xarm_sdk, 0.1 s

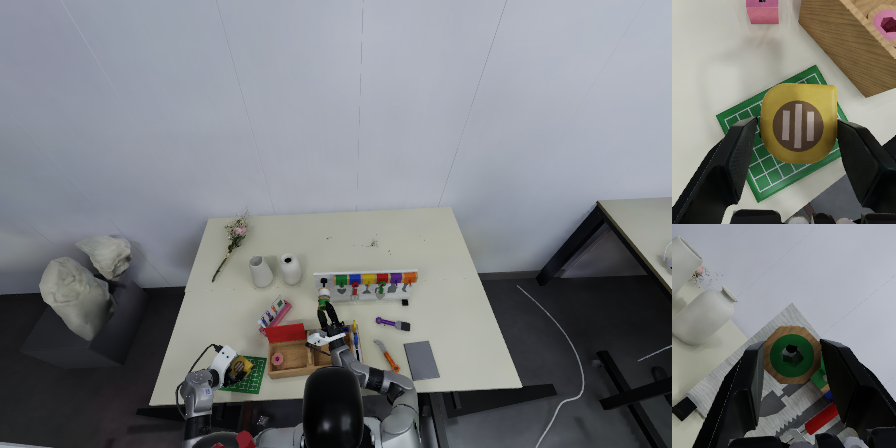R 368 34 179, 91 32 26, 0 -64 77, 37. L 227 313 71, 47 -36 -80, -60 -80 1, 56. Camera -54 -19 1076, 65 0 -76, -4 -100 -3
right.set_servo_cartesian([367.7, 33.5, 178.7, 71.0, -36.0, 120.7])
right.set_gripper_position(387)
left.set_servo_cartesian([227.4, 312.5, 71.4, 179.0, -36.4, -36.2])
left.set_gripper_position(584)

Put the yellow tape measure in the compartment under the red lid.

right.set_servo_cartesian([373.1, 33.4, 178.6, 71.0, -36.0, 120.6])
right.set_gripper_position(0)
left.set_servo_cartesian([227.6, 312.4, 71.6, 179.0, -36.4, -36.2])
left.set_gripper_position(158)
